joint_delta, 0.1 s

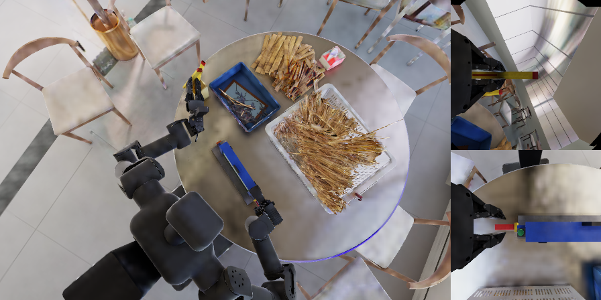R joints -30 -45 66 -131 48 80 91, 316 -149 116, 1 10 -99, 100 -10 0, 37. L joints 15 31 0 -115 12 20 66, 425 535 301, 56 81 15, 79 -47 -40, 21. Camera 182 -24 1450, 13 16 -98, 78 -62 0

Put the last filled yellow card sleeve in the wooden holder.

R500500500500500500500501 L398471517514611540511479
